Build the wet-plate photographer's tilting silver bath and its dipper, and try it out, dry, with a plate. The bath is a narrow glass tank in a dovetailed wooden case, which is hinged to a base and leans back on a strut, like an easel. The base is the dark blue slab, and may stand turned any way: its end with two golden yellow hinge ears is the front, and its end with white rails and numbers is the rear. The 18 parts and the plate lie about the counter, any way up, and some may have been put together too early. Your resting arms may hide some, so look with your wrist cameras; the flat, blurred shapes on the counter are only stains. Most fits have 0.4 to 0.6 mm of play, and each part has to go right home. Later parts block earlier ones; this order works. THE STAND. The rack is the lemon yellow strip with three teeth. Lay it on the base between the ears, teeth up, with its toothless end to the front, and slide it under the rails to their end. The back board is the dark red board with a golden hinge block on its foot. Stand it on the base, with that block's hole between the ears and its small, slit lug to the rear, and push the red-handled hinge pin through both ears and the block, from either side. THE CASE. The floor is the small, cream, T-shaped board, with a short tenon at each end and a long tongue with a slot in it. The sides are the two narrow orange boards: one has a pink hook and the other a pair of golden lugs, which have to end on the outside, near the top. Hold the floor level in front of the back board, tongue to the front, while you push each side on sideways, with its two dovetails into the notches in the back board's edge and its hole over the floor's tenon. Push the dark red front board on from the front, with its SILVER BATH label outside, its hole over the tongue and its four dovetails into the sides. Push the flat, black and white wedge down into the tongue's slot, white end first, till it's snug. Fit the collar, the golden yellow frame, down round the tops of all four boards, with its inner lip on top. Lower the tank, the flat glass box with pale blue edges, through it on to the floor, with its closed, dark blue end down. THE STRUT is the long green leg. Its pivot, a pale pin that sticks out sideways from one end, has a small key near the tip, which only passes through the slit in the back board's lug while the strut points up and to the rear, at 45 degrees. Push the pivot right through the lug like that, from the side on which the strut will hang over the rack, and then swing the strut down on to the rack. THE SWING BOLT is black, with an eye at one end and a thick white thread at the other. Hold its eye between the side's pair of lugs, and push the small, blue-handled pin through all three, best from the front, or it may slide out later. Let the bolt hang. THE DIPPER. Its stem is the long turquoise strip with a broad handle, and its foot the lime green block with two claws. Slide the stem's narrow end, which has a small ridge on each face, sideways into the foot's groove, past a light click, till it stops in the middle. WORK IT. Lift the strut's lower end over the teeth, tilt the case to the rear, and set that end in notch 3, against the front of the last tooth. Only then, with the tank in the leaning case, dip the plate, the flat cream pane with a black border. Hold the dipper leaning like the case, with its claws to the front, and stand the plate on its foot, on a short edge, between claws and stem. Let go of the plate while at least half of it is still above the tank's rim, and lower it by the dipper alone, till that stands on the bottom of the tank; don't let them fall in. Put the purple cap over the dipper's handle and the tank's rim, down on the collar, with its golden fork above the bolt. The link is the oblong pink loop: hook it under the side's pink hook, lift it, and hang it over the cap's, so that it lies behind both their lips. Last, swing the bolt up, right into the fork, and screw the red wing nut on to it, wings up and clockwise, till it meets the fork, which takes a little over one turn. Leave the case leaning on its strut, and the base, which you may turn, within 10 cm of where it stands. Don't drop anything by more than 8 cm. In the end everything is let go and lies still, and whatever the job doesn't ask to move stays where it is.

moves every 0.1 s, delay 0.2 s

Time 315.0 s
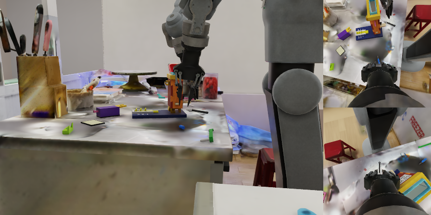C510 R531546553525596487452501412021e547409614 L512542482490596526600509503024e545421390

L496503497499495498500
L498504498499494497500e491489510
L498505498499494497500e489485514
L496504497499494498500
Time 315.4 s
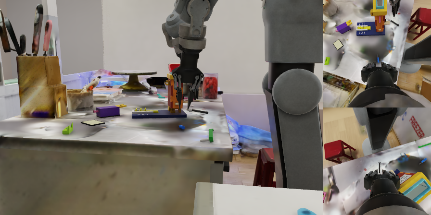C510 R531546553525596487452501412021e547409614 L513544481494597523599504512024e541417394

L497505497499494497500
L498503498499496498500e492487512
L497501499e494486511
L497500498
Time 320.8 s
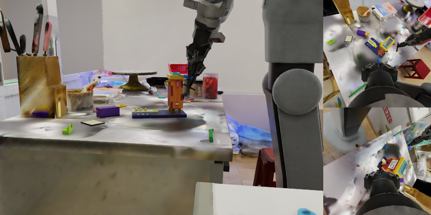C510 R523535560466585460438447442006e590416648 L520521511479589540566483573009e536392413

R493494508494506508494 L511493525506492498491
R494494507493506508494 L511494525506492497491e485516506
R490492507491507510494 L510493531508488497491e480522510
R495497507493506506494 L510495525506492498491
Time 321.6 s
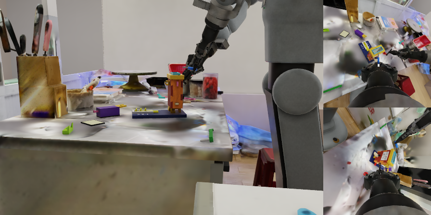C510 R514529566436560451449420468006e610428654 L527516535470582549538462585009e523405423

R489495509490507511494 L505500530510487496491
R490499512488508511494 L507505532511487494491e480549517
R490500510488507511494 L503505531512487495491e484558512
R490502508488507511494 L501509526512486494491
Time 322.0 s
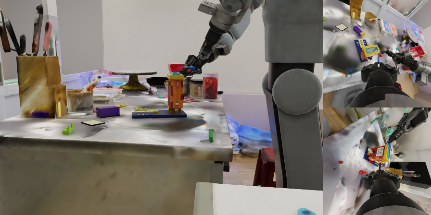C510 R510526569425543450459410484006e611432655 L528516545466577554523451584009e517418429

R491502506488506512494 L500511525512487494491
R494504503488505511494 L495513519511488494491e500554500
R494505502488505511494 L493514515511489494491e511574485
R494505499488505512494e452527487 L489515507508491495491
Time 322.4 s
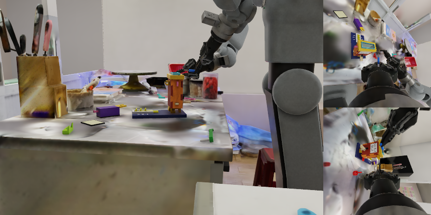C510 R506524571414519452476403505006e601439653 L528520555461570560503436576009e514438432

R495507498488504512494e446529481 L488514503505494496491
R499510491492502508494 L484508501502497499491
R500511492495501505494 L486509498
R501507491496500504494e461512478 L489507498
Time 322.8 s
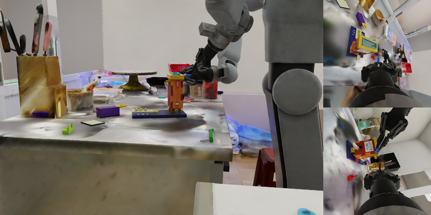C510 R504525571410496457494403522006e584448648 L523525558459566563493429570009e516453428

R501505494 L494505498e498490501
R502505493 L498503499e496489503
R501504495
R501504494
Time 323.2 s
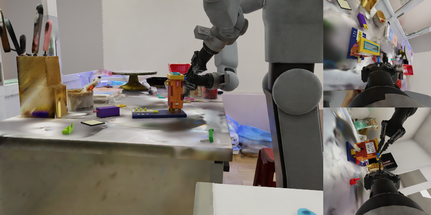C510 R504527568410491458497403526006e572452641 L520526557459567562493430571009e516451428

R501503495
R500503495
R500503495
R501503495
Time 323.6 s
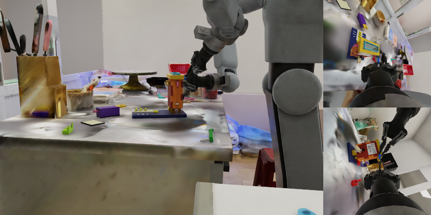C510 R504528567410491457497403526006e569453639 L520527557459567562493430571009e516450428

R501502497
R500501499 Le499495502
R500501500 Le499495501
hold
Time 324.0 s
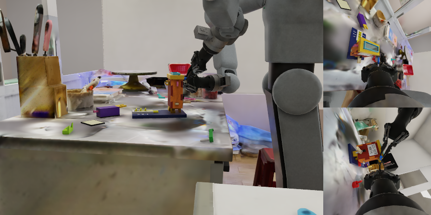C510 R504529565410491457497403525006e566454638 L520527557459567562493430571009e516450428

hold
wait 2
R501499498 L501501499500500499491
R502499497 L501502498500501498491
R502499496500499500494 L501501499
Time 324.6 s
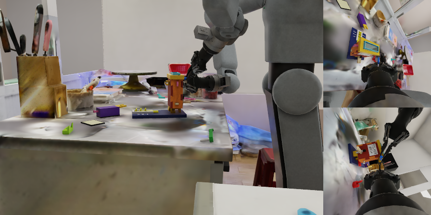C510 R504529565410491457497403525006e566454637 L520527557459567562493430571009e516449428

R502499496
R501499497
R501498497
R500498496
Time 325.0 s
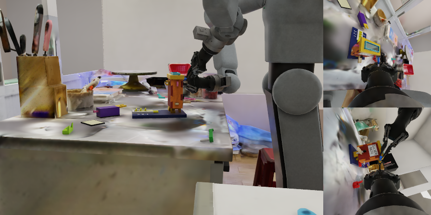C510 R505529565410492457497403525006e566454637 L520527557460567562492430571009e516449427

R500498496
R500498496
R500498495
R500498495
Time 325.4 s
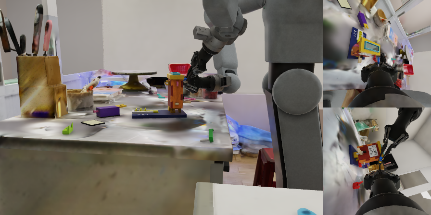C510 R505528564410491457497403525006e565454637 L520527557460568562492430571009e516449427

R501498495
R501498495
R501498495
R500498495
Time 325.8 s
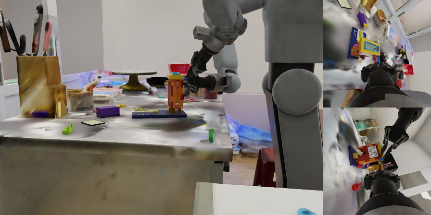C510 R505528562410491457497403525006e565454637 L521527557460567562492430571009e516449427

R500499497
R500499498
hold
hold
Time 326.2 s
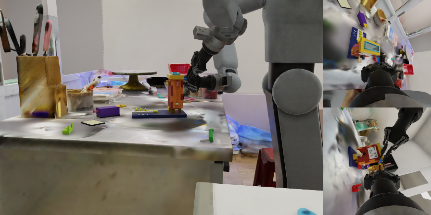C510 R505528561410491457497403525006e565454636 L521527557461567562492430571009e516449427

hold
R500500498 L499500500
R500500498 L498500500
L497500499
L496500499
L496500499
L496500499
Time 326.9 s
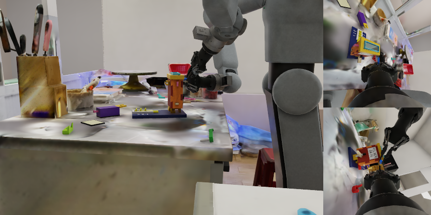C510 R505528561410491456497403525006e564454636 L520527557461568563492430571009e516449427

L496500499
L495500499
L495500499
L496500498
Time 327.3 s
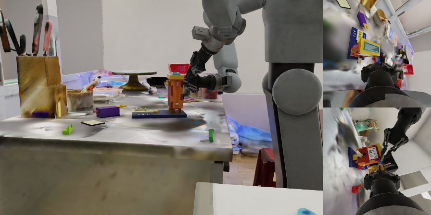C510 R505528561410491457497403525006e564454636 L520527557461568563492430571009e516449427

L496499498
L495499499
L494500499
L493500499
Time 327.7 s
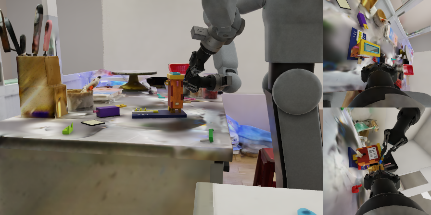C510 R505528561410491457497403525006e564454636 L519527557461568563492430571009e516449426

L493500499
L491500498
L490499498
L489499498e499494499
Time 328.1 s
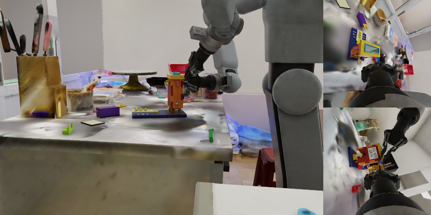C510 R505528561410492457497403525006e564454636 L518527557462568563493430571009e516448426

L487499498e499494499
L487500498
L492500498
L495500499
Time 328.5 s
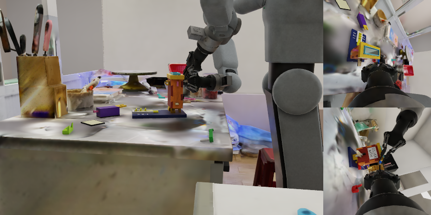C510 R505528561410491457497403525006e564454636 L515527556461568562492430571009e516447425

L495499499
L497499499
L497499499
L497499500
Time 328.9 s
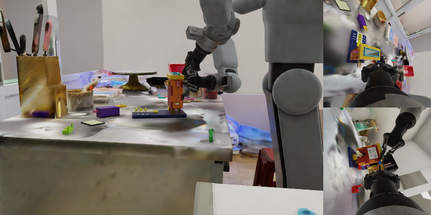C510 R505528561410491457497403525007e564454636 L514527556461568562492430571009e517447425

L497499500
L498500500
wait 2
R500500500500500500515 L499500500500500500514
R500500500500500500515 L499500500500500500510
R500500500500500500512 L500500500500500500507
L503500500
R500504500 L506496495501502498500
R500508499501499499500 L509491491503504497500
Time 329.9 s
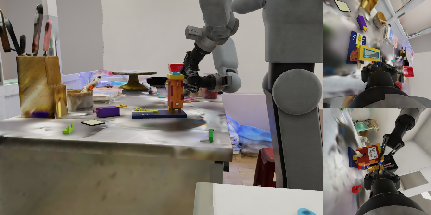C510 R505528561410491456497403525020e564454636 L514527556461567562492430571017e518446423

R499511499501499498500 L511483485504507497500
R499511500501499498500 L514477482505509497500
R501510500502499498500 L509473485502511503500
R502509501 L505474491498513509500e509467486
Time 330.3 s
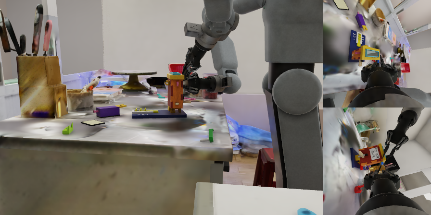C510 R505531560411494455494403525020e562455634 L517521551469565569496426567017e522442414

R505505504502499498500 L503474493496514512500e507466491
R507502506 L502475491496514512500
R513501509502498497500e524492520 L502476490497513512500
R519501511503497495500e531488526 L500477491497513513500
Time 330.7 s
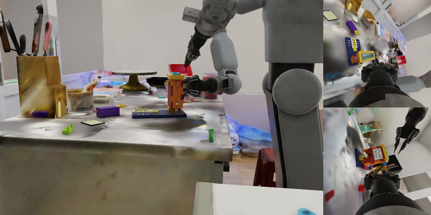C510 R508534560412498453491403522020e563453635 L518509547474563573521430568017e528432405

R519500514501498493500 L501478491497513512500
R520500507498496492500 L500478490497513512500
R520502496495493489500e515484511 L499479489497513513500
R518503488493492487500e513485510 L499479490497512513500
